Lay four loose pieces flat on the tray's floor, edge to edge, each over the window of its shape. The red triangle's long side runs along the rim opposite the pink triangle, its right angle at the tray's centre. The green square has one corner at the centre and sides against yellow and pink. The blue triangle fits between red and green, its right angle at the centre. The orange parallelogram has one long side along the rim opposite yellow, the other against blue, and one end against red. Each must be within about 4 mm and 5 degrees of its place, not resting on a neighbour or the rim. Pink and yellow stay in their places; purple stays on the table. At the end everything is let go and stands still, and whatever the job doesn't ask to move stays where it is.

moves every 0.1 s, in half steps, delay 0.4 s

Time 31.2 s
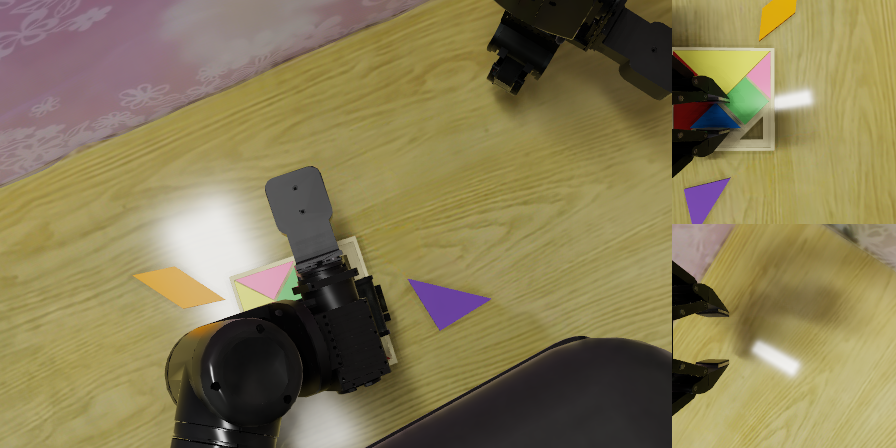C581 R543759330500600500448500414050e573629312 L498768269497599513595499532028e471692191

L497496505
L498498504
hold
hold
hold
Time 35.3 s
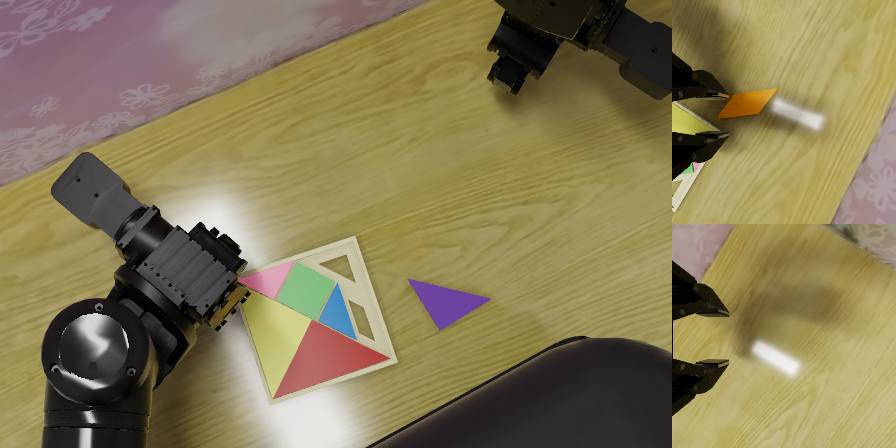C581 R543759330500600500448500414050e573629312 L466765274499600501561500579036e456690194

hold
hold
hold
hold
L503506499
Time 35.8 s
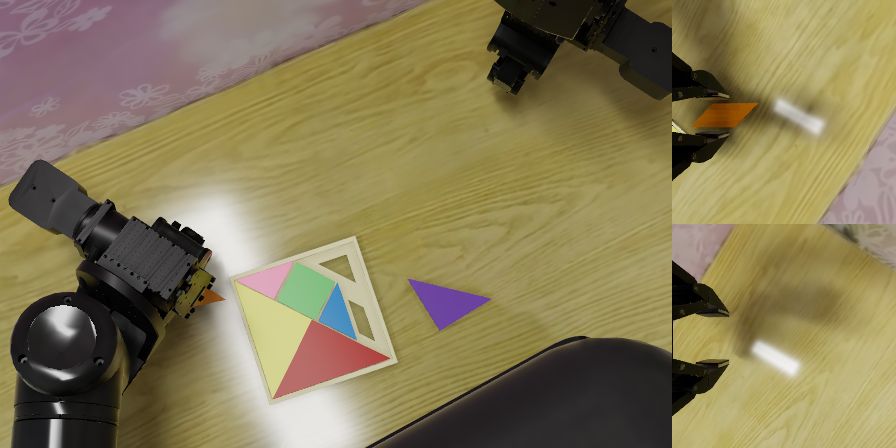C581 R543759330500600500448500414050e573629312 L460768275500600500554500584036e452688196

L503510499
L502512496500498500500
L501510498
L501510498e481494502
L502510496e479492503
L496508498
L500506500
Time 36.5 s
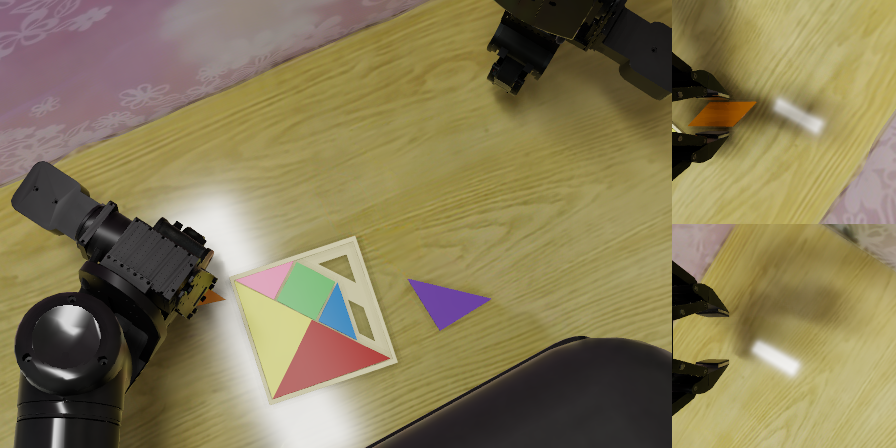C581 R543759330500600500448500414050e573629312 L460770275500600500554500584036e452688196

hold
hold
Le491496500
Le491496500
L501502498
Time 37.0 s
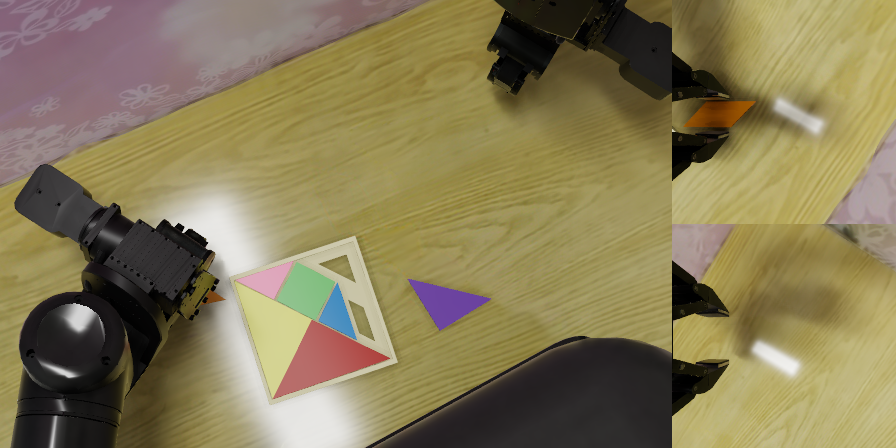C581 R543759330500600500448500414050e573629312 L460771275500600500554500584036e450687196

L501502498
L501502498
L499502497
L499502497
L501502498500500500487
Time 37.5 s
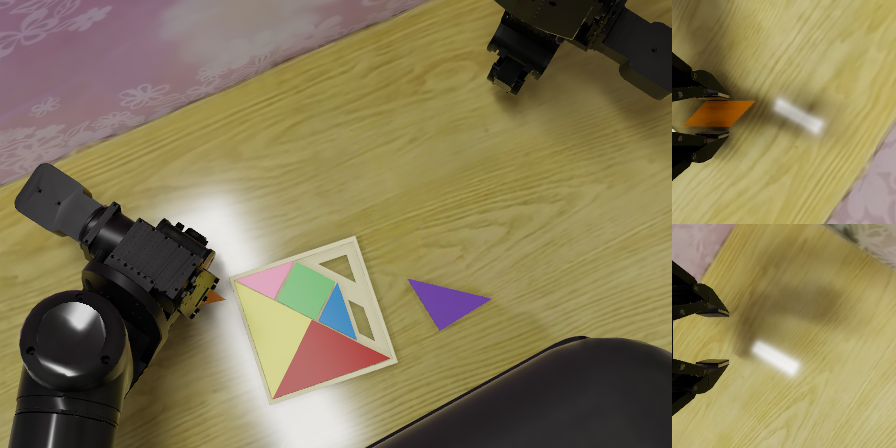C581 R543759330500600500448500414050e573629312 L460771276500600500554500584036e449687197

L501502498500500500487
L502502496500500500490
L502504496500500500494
L502488496500500500495
L503472499500500500495e481494493
L521464497500508500505e480494495
L539466496499520502500
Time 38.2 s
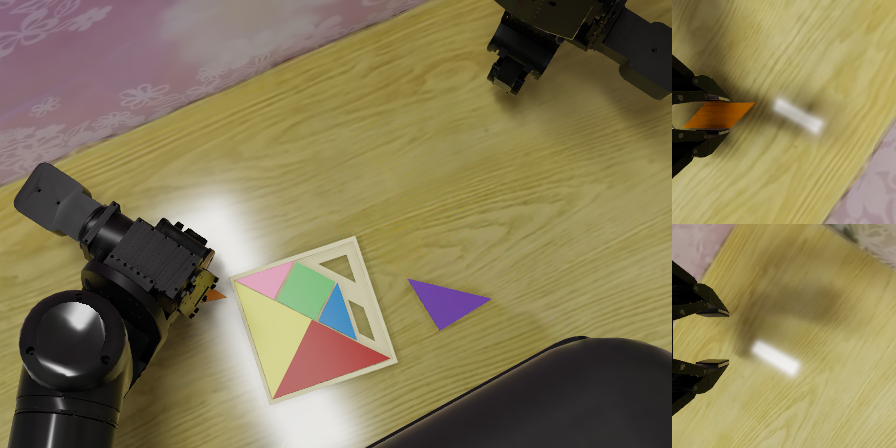C581 R543759330500600500448500414050e573629312 L460771276500600500554500584028e449687197

L582478490500534500500
L608488486501544498500
L628496480501552498500
L626498480500552500500
L619500482500550500500
